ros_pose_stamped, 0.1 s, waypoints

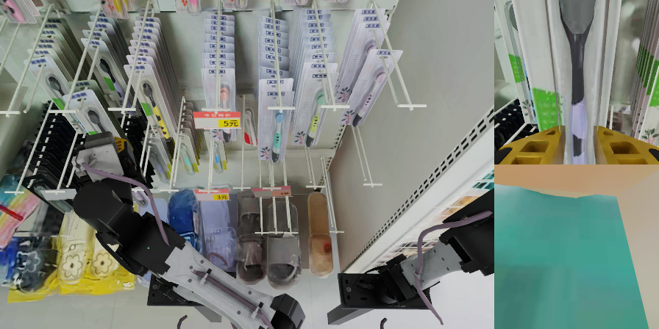R 270 -508 789, 83 -1 -56, -3 -100 -2, 94. L 202 355 822, 96 29 -1, 29 -96 -1, 18. Camera -151 80 1371, 49 2 -87, 1 -100 -2
right_pose: {position: {x: 0.2698, y: -0.5082, z: 0.7889}, orientation: {x: -0.884, y: 0.015, z: -0.467, w: 0.002}}
right_gripper: {position: 0.0939}
left_pose: {position: {x: 0.2024, y: 0.3554, z: 0.8218}, orientation: {x: -0.705, y: -0.100, z: -0.694, w: 0.106}}
left_gripper: {position: 0.0175}

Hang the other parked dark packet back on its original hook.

right_pose: {position: {x: 0.2699, y: -0.5080, z: 0.7894}, orientation: {x: -0.884, y: 0.015, z: -0.467, w: 0.002}}
right_gripper: {position: 0.0940}
left_pose: {position: {x: 0.2086, y: 0.3578, z: 0.8192}, orientation: {x: -0.701, y: -0.120, z: -0.694, w: 0.114}}
left_gripper: {position: 0.0000}
